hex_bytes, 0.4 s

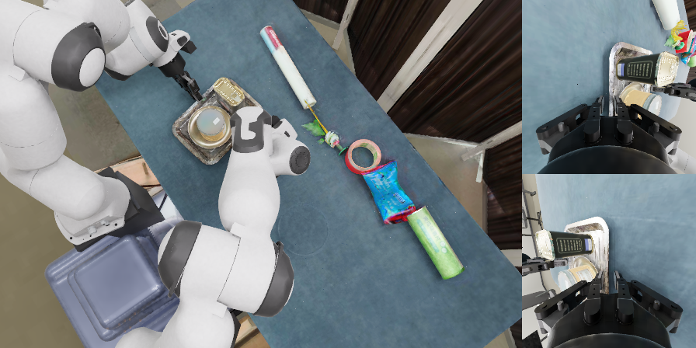R -51 1199 377, -44 79 41, 58 61 -55, 23. L -205 1199 520, 44 80 -41, 59 -60 -54, 23. Camera 1230, 0 98 22, 100 0 0

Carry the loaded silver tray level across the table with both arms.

8047B6842800800800B9A80484D846800800800BAC
